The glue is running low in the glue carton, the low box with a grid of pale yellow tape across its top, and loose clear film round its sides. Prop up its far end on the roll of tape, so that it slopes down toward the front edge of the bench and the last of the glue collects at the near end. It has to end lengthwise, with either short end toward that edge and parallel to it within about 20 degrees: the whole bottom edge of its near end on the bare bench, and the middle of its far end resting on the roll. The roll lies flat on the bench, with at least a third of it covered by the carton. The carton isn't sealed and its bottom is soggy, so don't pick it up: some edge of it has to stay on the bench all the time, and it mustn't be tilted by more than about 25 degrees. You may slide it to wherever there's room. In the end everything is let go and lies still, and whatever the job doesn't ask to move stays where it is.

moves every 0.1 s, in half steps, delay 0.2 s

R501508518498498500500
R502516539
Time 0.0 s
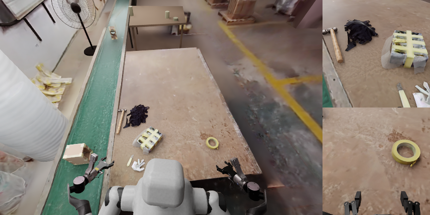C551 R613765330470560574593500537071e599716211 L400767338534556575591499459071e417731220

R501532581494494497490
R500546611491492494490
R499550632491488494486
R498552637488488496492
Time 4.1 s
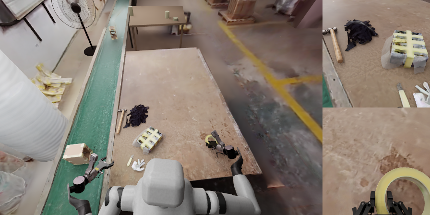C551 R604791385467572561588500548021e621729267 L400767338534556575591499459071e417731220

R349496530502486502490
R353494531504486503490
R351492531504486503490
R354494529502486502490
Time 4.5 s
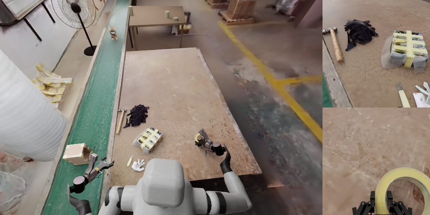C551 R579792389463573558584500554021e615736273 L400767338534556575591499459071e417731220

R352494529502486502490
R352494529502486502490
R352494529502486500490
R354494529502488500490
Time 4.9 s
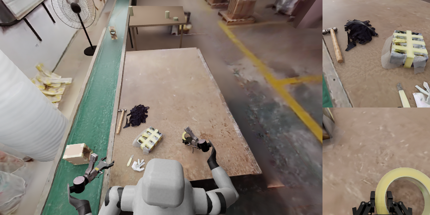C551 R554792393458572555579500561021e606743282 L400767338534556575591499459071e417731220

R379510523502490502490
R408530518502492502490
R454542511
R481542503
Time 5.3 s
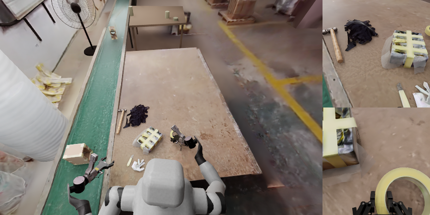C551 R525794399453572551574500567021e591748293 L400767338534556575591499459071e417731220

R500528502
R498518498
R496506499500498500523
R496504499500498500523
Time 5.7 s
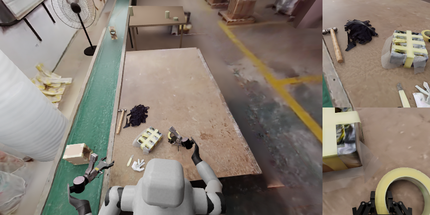C551 R522801399452571551573500568021e587750294 L400767338534556575591499459071e417731220

R496502499500498500520
R498498502500500500506
hold
hold
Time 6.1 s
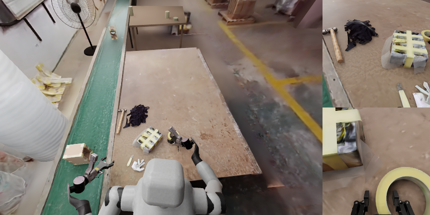C551 R521802399452572551573501568042e587750294 L400767338534556575591499459071e417731220

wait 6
R500496500 L510502514501508504494
R500492498 L520506529505514509494
R502478498 L546510564510530516481
R507470497 L565514589515542523484
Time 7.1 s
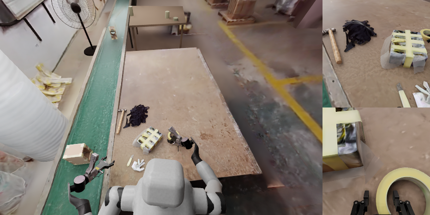C551 R521801399452572551573501568043e587750294 L402767340536556575590501456068e414731222

R507466497 L578514608518550527473
R505466497 L580516610516552529481
R501466494 L579516612516552529472
R499466494 L579516612518552529480
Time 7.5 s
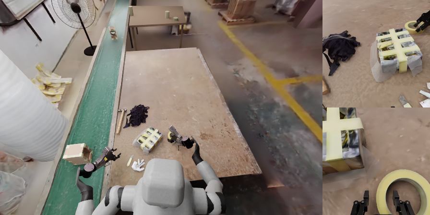C551 R522796399452572551573500568043e588749294 L415770358547556568571521433042e402733236

R491472492507496495493 L577514612518552529476
R485476492513492492493 L577508614517552531485
R476484486518490491485 L574502617517552531487
R474490484518490489489 L578496620520552529500
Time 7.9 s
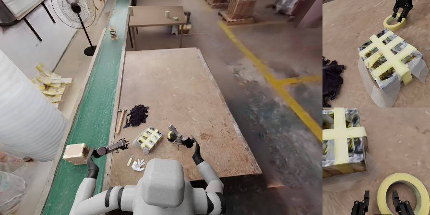C551 R521789398453571552572496569040e589749294 L431775379558561554536541416009e391732264

R469492479516490488484 L582490622520550528500
R469490481518490489489 L584486621518550525500
R466490482518488489485 L579488614518552527500e578464658
R467492480516488488490 L574492607518552527500e585440649
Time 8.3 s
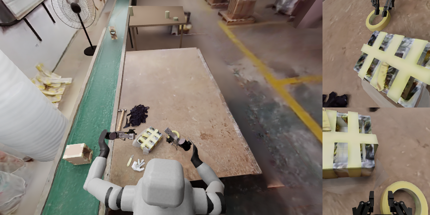C551 R516786396455568558567483572025e590749292 L444777399561568541498553415000e396734293

R470492483516490490490 L562512593514540525500
R474492486513492492494 L557526584509528518500
R484498487509494493492 L538532553505518509500
R489500490505496497500 L522524528501508504500
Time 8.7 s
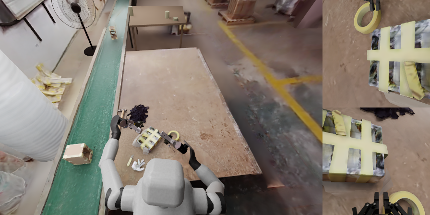C551 R510783394456563564560468573008e590749292 L458778419560575528459559430000e414725322

R495502493 L502516511
R499504496 L504504503
R500504498
R500504498
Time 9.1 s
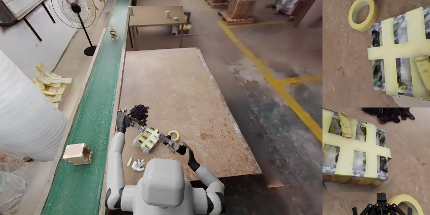C551 R507782392456562565557463573000e590750291 L464783427558577525451558435000e427718333

R500504498
R500504498
R500504498
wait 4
R498512502 L500512498
R495522503 L501526496
R489542506 L506548489
R484556510 L510564485
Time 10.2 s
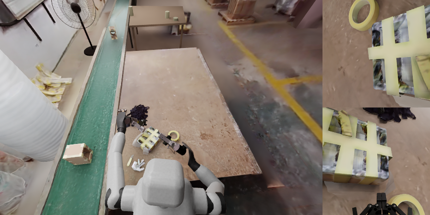C551 R507784392456562565557463574000e589750291 L464784427558577525450558436000e428718333

R482558511 L515562482
R480550513 L515552480
R477528515 L520534479
R475508518 L522520477
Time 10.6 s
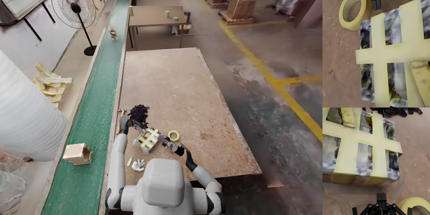C551 R505795394456562565557463574000e586751291 L466794425558577525450558436000e431720333

R477492515504500501500 L521506483500504498500
R481484507504498503500 L520502489501504496500
R485482504504498503500 L517494495501504494500
R485476506506498503500 L519488495503504492500
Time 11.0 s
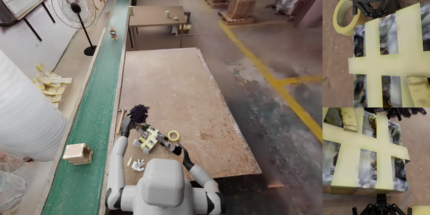C551 R501797396456562565557463574000e581752293 L470798422558577525450558436000e428724330

R483460503515498496500 L517474493510504487500
R482448499522498489500 L516462488517504480500
R479446491524498488500 L511460480522504479500
R478446488524498488500 L510462475522504479500
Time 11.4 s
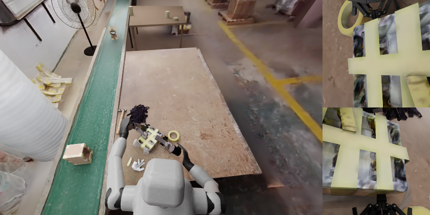C551 R501794397459560569555456571000e582752293 L470794422562573529452564439000e425726327

R478454488520498491500 L510472475515504484500
R479462491515498494500 L510480477510506487500
R484472497509498497500 L515488484505506493500
R486480500 L516496486503506496500
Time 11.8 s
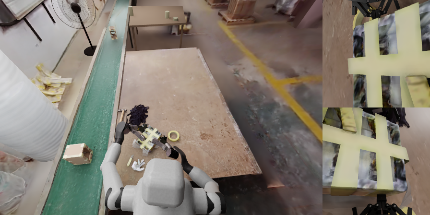C551 R500787395465554577550442564000e582753291 L469787420569562538460576448000e415731318

R487482504 L518498489
R487482504 L518500491
R487482504 L518500491
R487482504 L518500491
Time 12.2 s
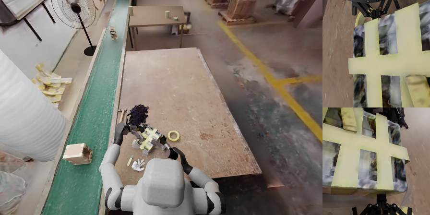C551 R499787394466553577549440563000e582753291 L468787419570560539461577450000e413732316

R487482504 L518500491
R487482504 L518500491
R487482504 L518500491
R487482504 L518500491
R487482504 L518500491
R487482504 L518500491
R487482504 L518498491
R497482506504494503500 L527500484499500496500
R505482507504488503500 L536500477499496496500
R523480508504484503500 L547498469501492496500
R537478510506482503500 L558496465501490496500
R545478511506480503500 L563496460499488494500
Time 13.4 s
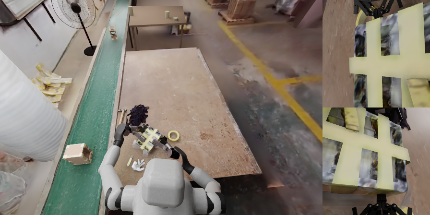C551 R501787394462554575546440566000e586751291 L470787419567561543463577448000e412734313

R543478509506480503500 L563496460499488494500
R541478509506480501500 L564494458501488496500
R539478508504480501500 L563494460501490496500
R541478509504480503500 L566496458501490494500
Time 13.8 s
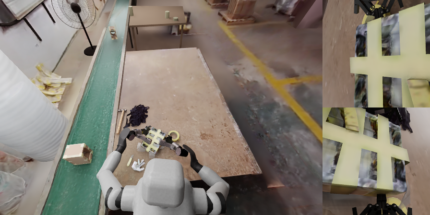C551 R512787394452553570536440571000e597746290 L477787415560560552472578444000e410739306

R541480511506480503500 L567494460501488494500
R541482511506480503500 L569494458499488496500
R539482508504480503500 L571494459499488496500
R539484510504480503500 L573494459501488494500
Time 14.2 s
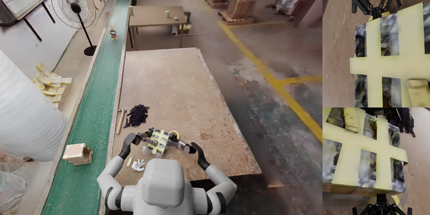C551 R521786395442552562526439575000e606740289 L484787410553560561479578441000e411743300

R539484510504480503500 L573494459501490494500
R537482510504480503500 L573494459501490494500
R535482510504480503500 L575492459501488496500e546530481
R535482510504480503500 L576494457499488496500e552530482
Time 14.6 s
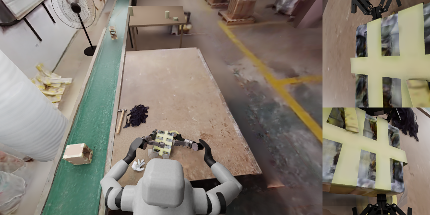C551 R531786395434552554514438578000e610736290 L492786406544559568488579440000e416748296

R535484512504480503500 L578492458499490494500
R531482511505480505500 L577492460501490494500
R531482511505480505500 L577492462501488494500
R529484511503480505500 L579492462501488494500
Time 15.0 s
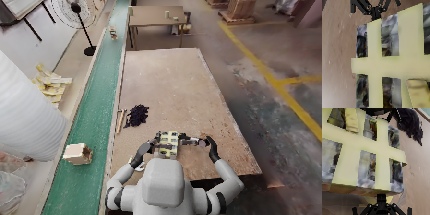C551 R541786396427552544503438578000e612732293 L500786401533558574496579439000e425753293

R526482512503480505500 L577490464501490496500
R508488513499486504500 L561496473497496495500
R492494515497492504500 L545504485493502495500
R476496510497494504500 L527506494492504497500
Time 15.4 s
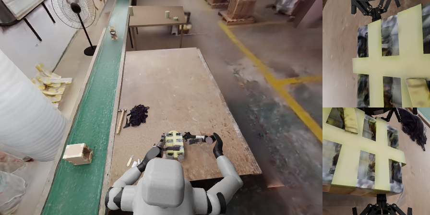C551 R549786397422552536494437578000e611731297 L508785396524557578504580440000e434756292

R474496508495496505500 L525506498492504497500
R473494506497496506500 L523504498494504497500
R473494506499496506500 L523502498497506495500
R471490503501496504500 L523498496497506495500
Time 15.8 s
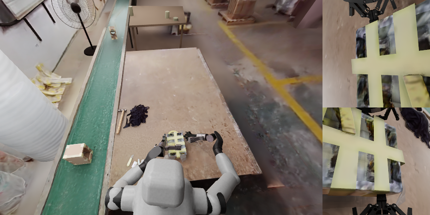C551 R552788399422554532492441580000e608730302 L511788396523561576505577437000e437756293

R471488501503496505500 L523498494498506498500
R472488500503496505500 L524498492498506498500
R472488500501496504500 L524498490499506496500
R472488500501496504500 L524496490499506496500
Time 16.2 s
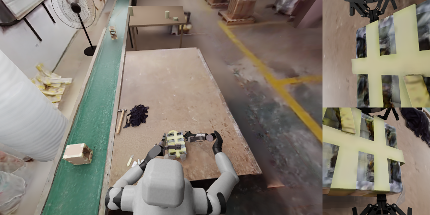C551 R552788400422554532492442581000e607730303 L511788397523561575506576436000e437756294

R472488500503496505500 L524496490498506498500
R472488500503496507500 L524496490498506498500
R474488498501496506500 L524496490499506496500
R474488498501496506500 L524498490499506496500
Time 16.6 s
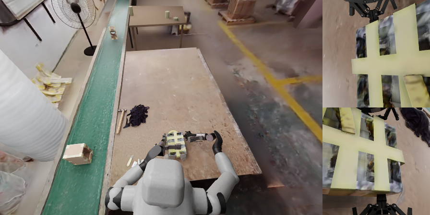C551 R552788400422554532492442581000e607730303 L511788397523562575506576436000e437756294

R474488500501496504500 L524498490499506496500
R474488500503496505500 L524496490498506498500
R474488500503496505500 L524496490498506498500
R474488500503496505500 L524496490498506498500
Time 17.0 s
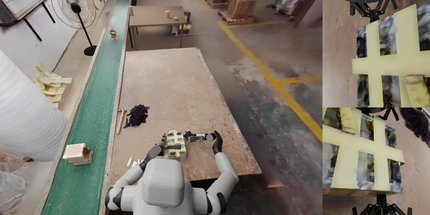C551 R552788400422554531492442581000e607730303 L511788397523562575506576436000e437756294

R474488500501496504500 L524498490501506496500
R474488498501496504500 L524498490501506496500
R474488500501496504500 L524498490498506498500
R472488500503496507500 L524498490498506498500
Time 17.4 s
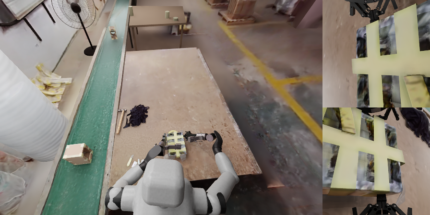C551 R552788400422554531492442581000e607730303 L511788397523561575506577436000e437756294

R474488500503496507500 L524496490498506498500
R474488500503496505500 L524496490498506498500
R474488498501496504500 L524496490499506496500
R474488498501496504500 L524496490499506496500
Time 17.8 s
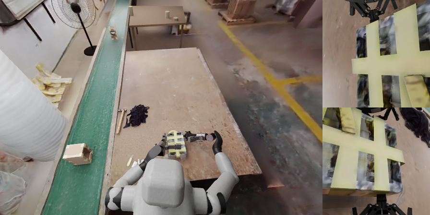C551 R552788400422554531492442581000e607731303 L511788397523562575506576436000e437756294

R474488498501496504500 L524498490499506496500
R474488498501496504500 L524496488498506498500
R478490498501496504500 L520498491498506498500
R482492499 L513498494
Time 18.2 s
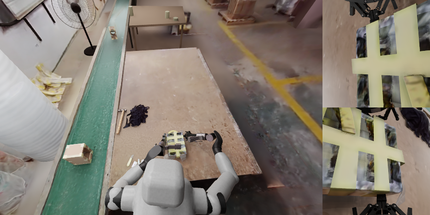C551 R552788400422554531492442581000e607731303 L511788397523562575506576436000e437756294

R490496500502498502500 L504500499500502498500
R498500502500500500500 L494502501500498500500
R514492502 L476494498
R532484501 L461488494
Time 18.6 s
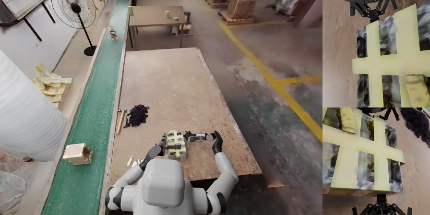C551 R552788400422554531492442581000e607731303 L511788397524562575506576436000e437756294

R554456503 L443466487
R565434500 L436446480
R569422501504500501535 L432434479500500498535
R569424501504500501535 L432434479500500500535
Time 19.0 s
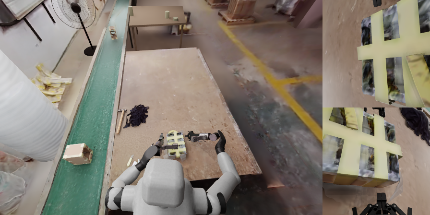C551 R559784398422555530491443582000e609728302 L503783395523562575506576435000e430755293

R555438501502502500540 L444448483500500500540
R540452502502502500540 L459460489500500500540
R518472503502500500533 L477484492498500500533
R505486505502500500519e508484501 L490496496500500500520
